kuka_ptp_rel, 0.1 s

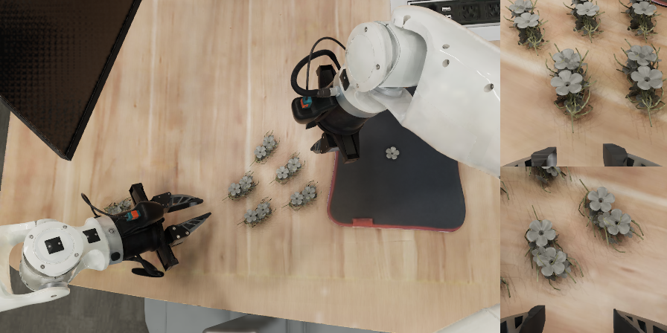R joints -1 -24 -20 -103 27 11 59, 353 -188 92, -9 42 -90, 97 22 1, 33. L joints 45 -22 11 -131 -47 15 13, 244 19 46, 34 -69 -64, -89 -45 1, 23. Camera 120 -205 842, 24 16 -96, -1 -99 -17

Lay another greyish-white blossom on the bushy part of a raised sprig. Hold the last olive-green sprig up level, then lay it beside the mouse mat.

R: PTP_REL {A1 -0.30, A2 0.02, A3 -0.13, A4 2.35, A5 0.15, A6 -1.22, A7 0.64}
R: GRIP(34.2)
L: PTP_REL {A1 -1.06, A2 2.77, A3 0.04, A4 0.75, A5 1.64, A6 -1.82, A7 -4.88}
